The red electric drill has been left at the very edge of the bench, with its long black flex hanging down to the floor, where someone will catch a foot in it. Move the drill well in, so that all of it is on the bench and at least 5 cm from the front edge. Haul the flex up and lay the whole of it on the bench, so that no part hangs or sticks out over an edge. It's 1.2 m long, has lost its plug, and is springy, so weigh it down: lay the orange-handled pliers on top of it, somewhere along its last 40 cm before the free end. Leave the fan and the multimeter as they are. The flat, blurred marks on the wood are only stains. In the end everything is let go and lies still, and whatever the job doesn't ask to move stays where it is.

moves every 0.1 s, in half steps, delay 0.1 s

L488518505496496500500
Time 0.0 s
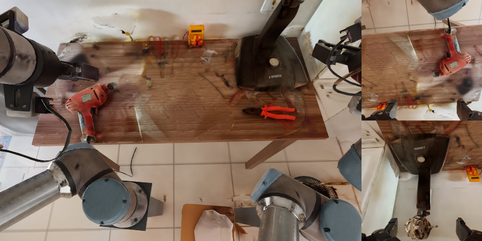C565 R586593344508551586400502509087 L433600325501588547400498506088

L479536508494494499500
L456576518486486497500
L434610526480482496500
L413642534471476495500
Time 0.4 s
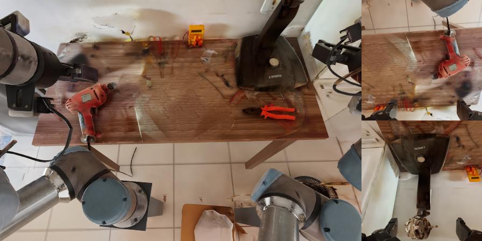C565 R586593344508551586400502509087 L430604326500590545400499503088

L397666540467472493500
L387680543465468493500
L382688543463466493500
L380692543463466493500
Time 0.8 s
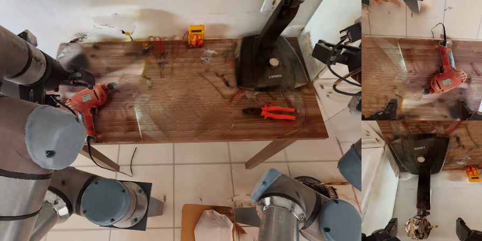C565 R586593344508551586400502509087 L419622331498595533400500492088

L379694541463466491500
L383698539463468491500
L387700535463468491500
L398698526467476493500
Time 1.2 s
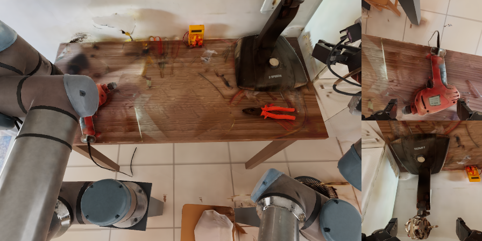C565 R586593344508551586400502509087 L405645337497598517402501478088

L409696517469482493500
L430670509475488494500
L448644503482494496500
L466600499488496497500
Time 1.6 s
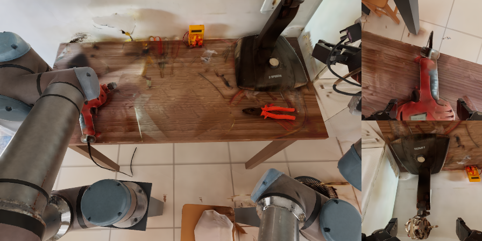C565 R586593344508551586400502509087 L394668339499600504405500470088

L480562498494498499500
L490534499
L496516498
L498508500
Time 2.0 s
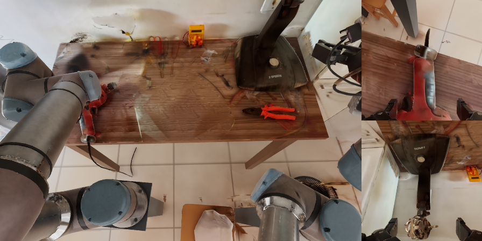C565 R586593344508551586400502509087 L391677339500600500405500469088

L498504500
hold
hold
hold
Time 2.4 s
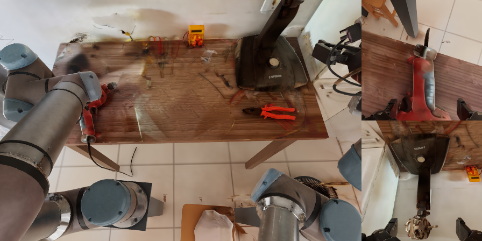C565 R586593344508551586400502509087 L391678339500600500405500469088

hold
L504518500
L506538499498498498500
L508572499
L508602499498496498500
L508612499
L506616499
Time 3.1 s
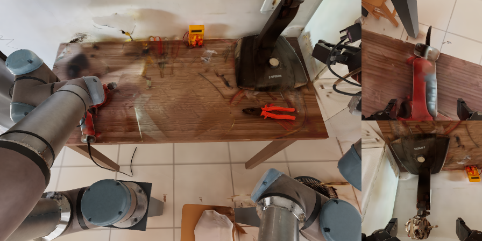C565 R586593344508551586400502509087 L391685339500600500405500468088

L504602500
L502588498
L502566498
L502550500
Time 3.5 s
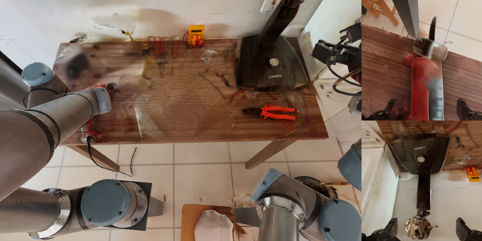C565 R586593344508551586400502509087 L392699339500600499406500467088

L502528500500500500460
L502514500500500500460
L502502500500500500460
L502496500
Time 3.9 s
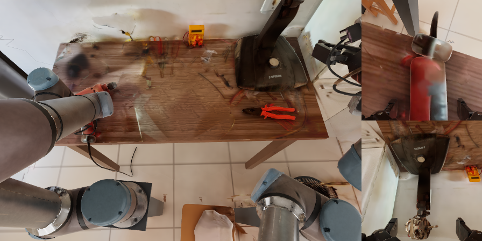C565 R586593344508551586400502509087 L392702339500600499406500467082

L500492500500500500460
L500490500500500500460
L500488502500500500460
L500486504502500500460
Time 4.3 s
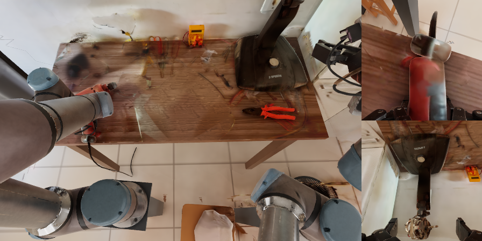C565 R586593344508551586400502509087 L392702339501600499406500467053

L500476504502500500460
L500470504
L500472504
L500478504
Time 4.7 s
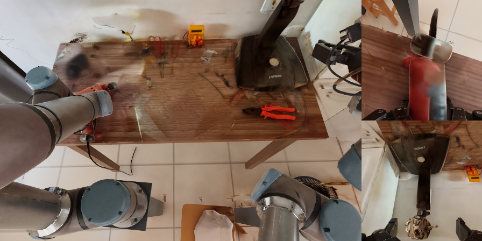C565 R586593344508551586400502509087 L392700339501600499406500467053

L498486504
L498490504
L498494504
L500494502
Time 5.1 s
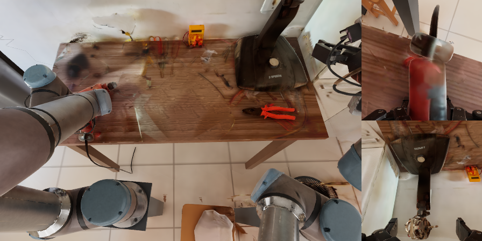C565 R586593344508551586400502509087 L392698339501600499406501467053

L500496502
hold
hold
hold
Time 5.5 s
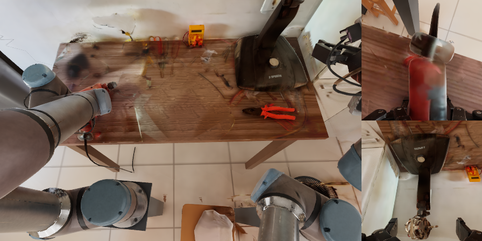C565 R586593344508551586400502509087 L392698339501600500406501467053

L512502517500488500490
L521500534500478502490
L541500569500456502490
L555500597500440502490
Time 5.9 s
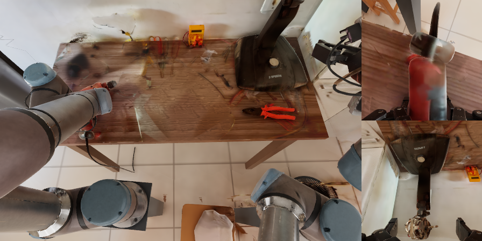C565 R586593344508551586400502509087 L393697341501600500407500463053

L562500623498426502490
L565500639498418500490
L558500649498412500490
L551502656500410500490
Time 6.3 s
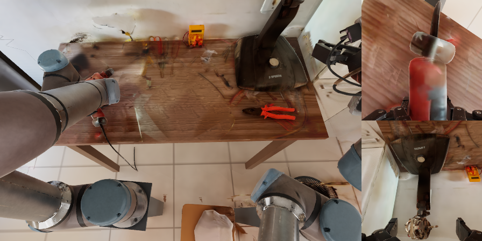C565 R586593344508551586400502509087 L401697356500600500424500435053

L539502661500410500490
L529502662500408500490
L513504661500408500490
L499504661500408500490
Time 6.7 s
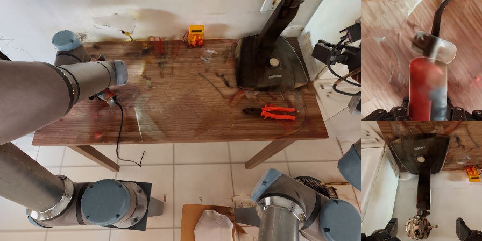C565 R586593344508551586400502509087 L405697373500600500449500414053

L480506656498408500490
L466508654498410500490
L447508646498410500490
L430510637500410500490
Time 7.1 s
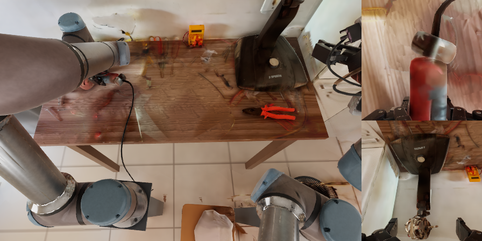C565 R586593344508551586400502509087 L404697393500600500485500401053

L429512617500420500490
L429512597500430500490
L446510565500450500490
L464510540498468500490
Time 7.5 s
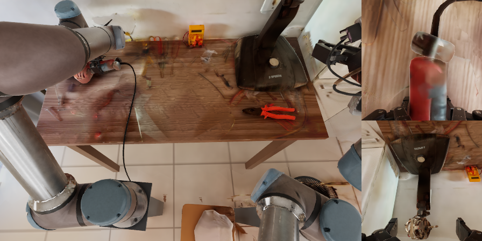C565 R586593344508551586400502509087 L395697409500600500522500402053

L478508520498482500490
L489506507498492500490
L494506501
L496506498
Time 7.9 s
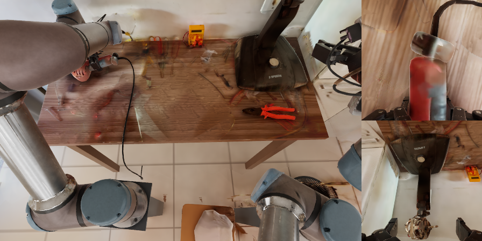C565 R586593344508551586400502509087 L393697412500600500529500404053

L498506498
L498504498
L498504498
hold
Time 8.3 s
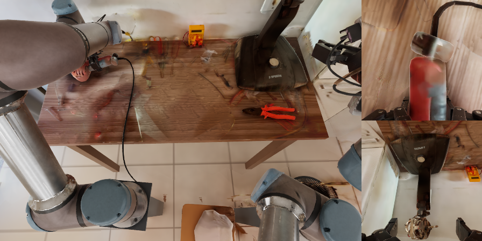C565 R586593344508551586400502509087 L392698412500600499529500404053

hold
hold
hold
hold
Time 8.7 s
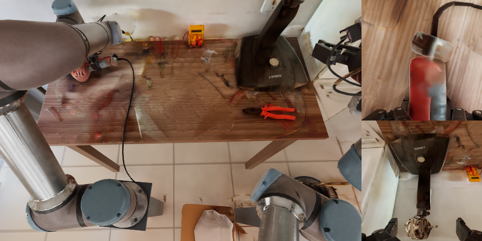C565 R586593344508551586400502509087 L392698411500600499529499404053

hold
hold
hold
hold
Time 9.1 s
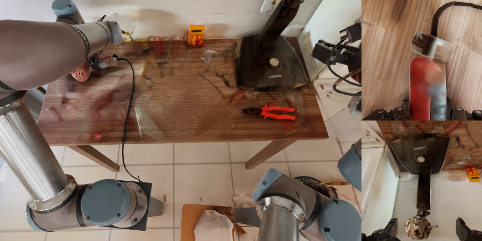C565 R586593344508551586400502509087 L392698411500600499529499404053

hold
hold
hold
hold
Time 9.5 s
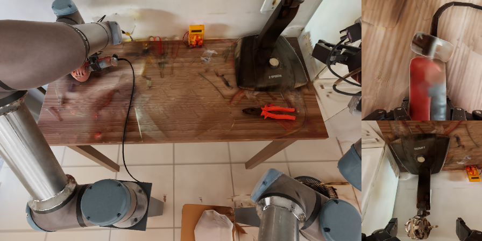C565 R586593344508551586400502509087 L392698411500600499529499404053

hold
hold
hold
hold
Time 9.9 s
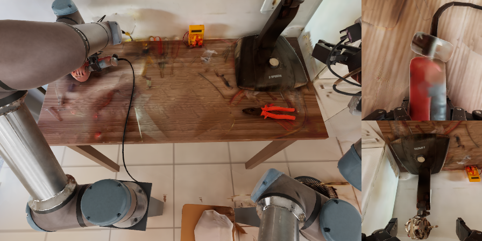C565 R586593344508551586400502509087 L392698411500600499529499404053

hold
hold
hold
hold
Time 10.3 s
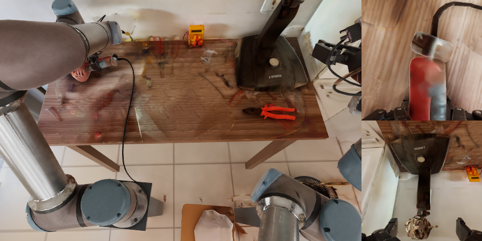C565 R586593344508551586400502509087 L392698411500600499529500404053

hold
hold
hold
hold
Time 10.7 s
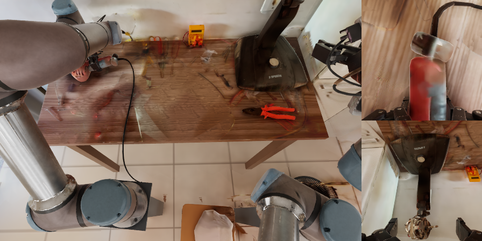C565 R586593344508551586400502509087 L392698411500600499529500404053

hold
hold
hold
hold
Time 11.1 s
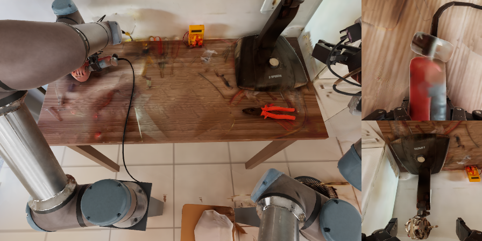C565 R586593344508551586400502509087 L392698411500600499529500404053

hold
hold
hold
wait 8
L500500500500500500535
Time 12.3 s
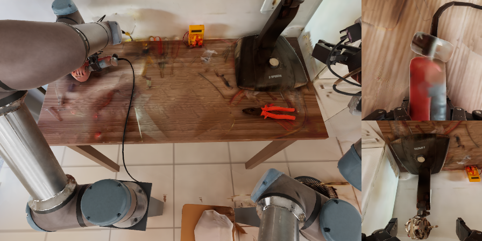C565 R586593344508551586400502509087 L392698411500600499529499404053

L500500500500500500535
L500500500500500500535
L500500500500500500535
L500500500500500500531
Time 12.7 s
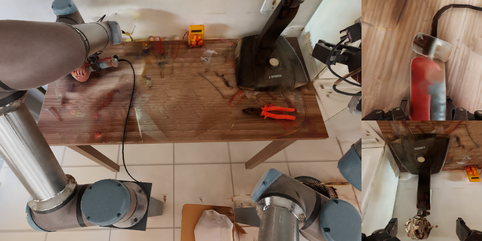C565 R586593344508551586400502509087 L392698412500600499529500404065

L500500498500500500515
hold
hold
hold
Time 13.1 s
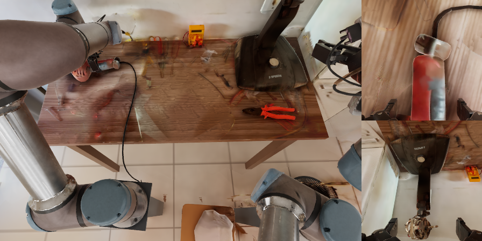C565 R586593344508551586400502509087 L392698412500600500529500404088

hold
hold
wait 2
R482510498496500500460
R463520495492500501460
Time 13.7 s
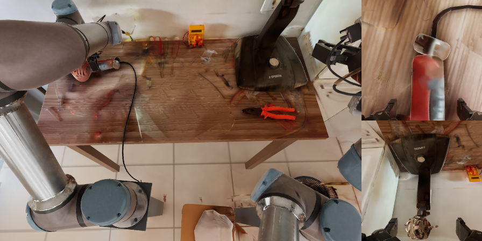C565 R586593344508551586400502509087 L392698411500600499529500404088

R425540491484498501460 L500480502
R392558486476498502490 L500460502
R358574481470496503473 L500416500
R335586477464496503489 L500378500
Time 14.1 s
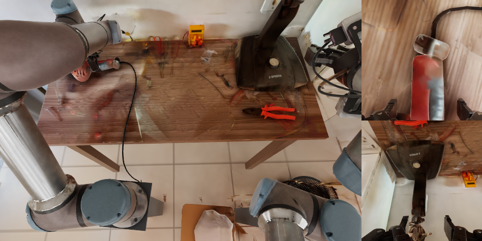C565 R578597343507556582400501508052 L392696411500600499529500404088

R319592475462496504500 L477368468502516496500
R309596472460494504500 L454370434502534496500
R304600470458494502500 L426402398499554494500
R302602470458494502500 L406432370499570492500
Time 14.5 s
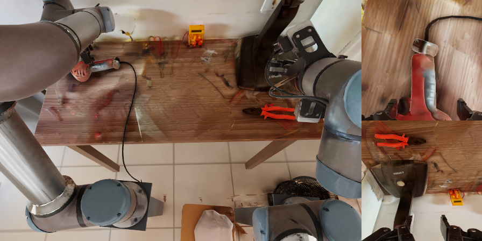C565 R558608341504569572400500506046 L390682408500600500523500403088

R302604470456494502500 L394460353499580492500
R302604468456494502500 L389474344499586492500
R302604468456496504500 L387482340499588492500
R302604468456496504500 L386486338499588492500
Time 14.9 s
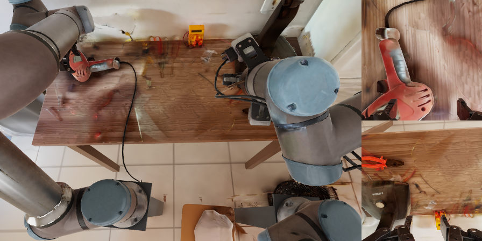C565 R531622337501582557400499503046 L376675390504600499487499401088

R302604468456496504500 L387488340497586492500
R300606468456494504500 L389490344497584492500
R300606468454494504500 L405492366497572492500
R300606468454494504500 L421494387497560494500
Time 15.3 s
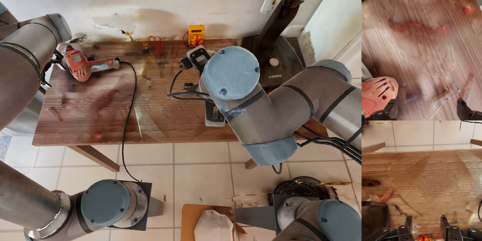C565 R507634334498591541400498501046 L362673371506600496453500412088

R302606468454496504500 L446496421500542496500
R302606468456496504500 L467498451500526496500
R304606468456496504500 L483498471500514498500
R304608468458496504500 L493500487500506498500
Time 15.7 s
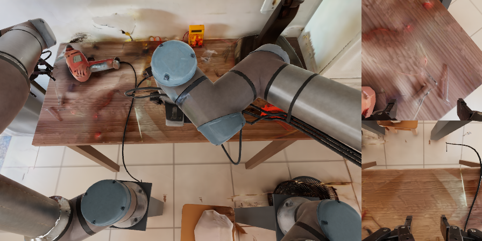C565 R487645331496597525400496500046 L356673363507600495440500420088

R306612470460496502500 L497500492
R308616470464496501500
R317626471470496499500
R322634470476498496500
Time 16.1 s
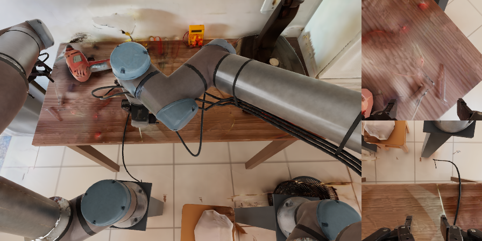C565 R464658327495599509400495499046 L355673361507600495438501421088

R339640473483498494500
R351644474489500491500
R380626479495500490500
R402608483497500492500
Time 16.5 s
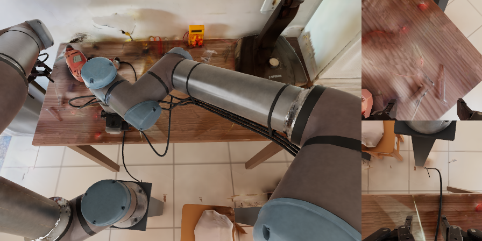C565 R442676324497600500400497499046 L355673361508600495438501421088

R435574488499500494500
R459546494
R478526496
R488514499
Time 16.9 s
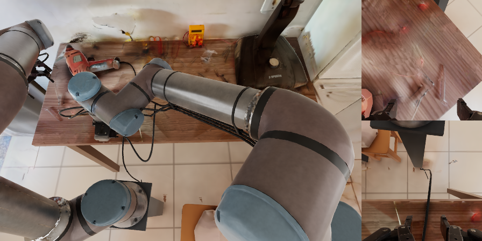C565 R434684323500600500400500499046 L355673361508600495439501421088

R494506499
R496504500
hold
hold
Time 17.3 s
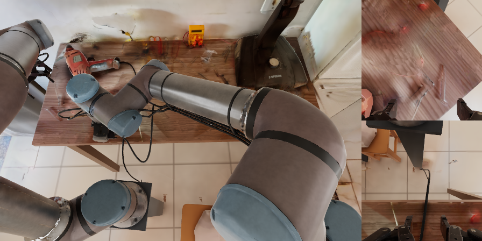C565 R433685322500600500400500499046 L356673361508600495439501421088

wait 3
R502518500500504500500
R502538498500510500500
R502562498500512500500
R502580498498514498500
R502582498498510498500
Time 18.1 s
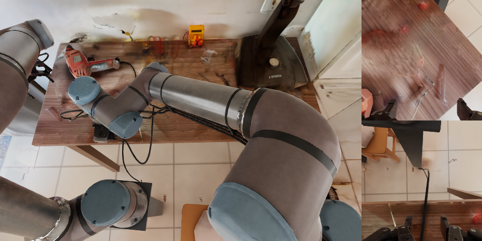C565 R433689323500600500400500502046 L356673361507600495438501421088

R502578498498508498500
R502564498
R502548498
R502532498500502500460
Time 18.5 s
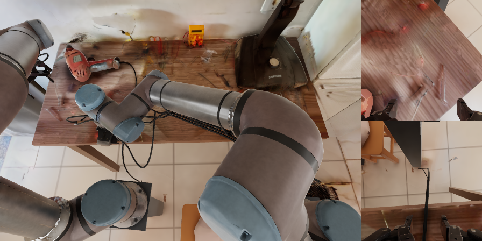C565 R433699322501600500400501505046 L356673361507600495438501421088

R502520498500500500460
R502512498500500500460
R502506500
R502504498500500500470
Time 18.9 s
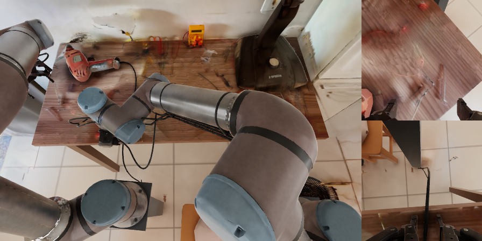C565 R433701322500600500400500506023 L356673361507600495438501421088

R502504500500500500486
R502502500500500500494
R502502500500500500495
R502502498500500500495
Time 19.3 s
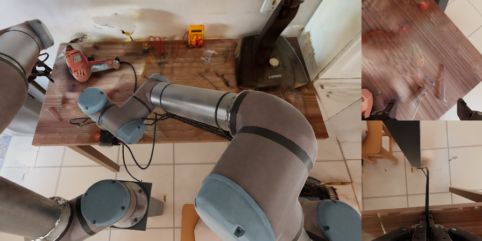C565 R433701322500600500400500506005 L356673361507600495438501421088

hold
hold
hold
hold
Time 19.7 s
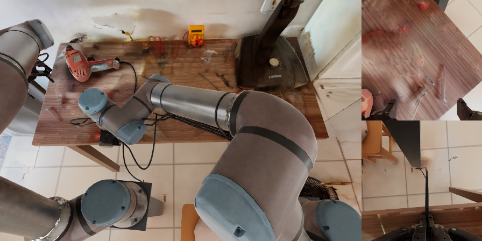C565 R433701322500600500400500506005 L356673361507600495438501421088

hold
hold
hold
hold
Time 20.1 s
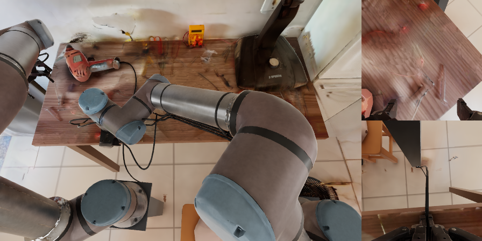C565 R433701322500600500400500506005 L356673361507600495438501421088

hold
R503482514
R505466530
R512430559500500504495
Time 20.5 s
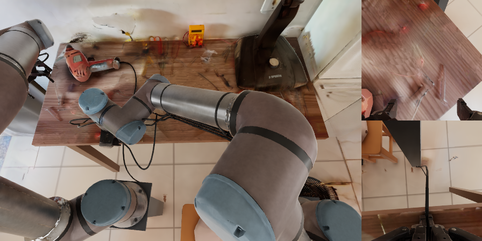C565 R434701322500600500400500506005 L356673361507600495438501421088

R514396589501500506495
R517370621501498508495
R521354643501496508495
R528358666501492508495
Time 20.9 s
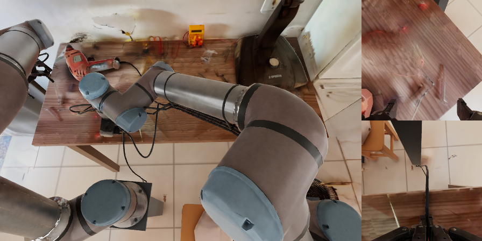C565 R435692331499600500400499505005 L356673361507600495438501421088

R531366682501488506495
R532382696500482504495
R535398706500478502495
R536418714500474498495
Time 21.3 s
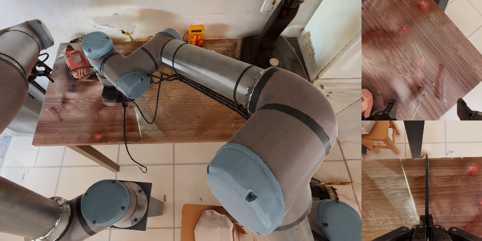C565 R439676352497600500400497501005 L356673361507600495438501421088

R538426717500472498495
R539434721502472496495
R543438721502470496495
R557446720504468496495
